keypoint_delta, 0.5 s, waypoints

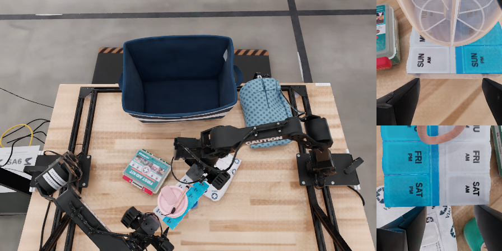R 25 903 247, -23 96 -15, -74 -7 66, 44. L -106 912 88, 42 75 52, 75 4 -66, 58. Camera 1015, -1 90 43, 100 1 0

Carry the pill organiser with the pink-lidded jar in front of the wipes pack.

R522496472479496496493496497 L506498499507495491521496494
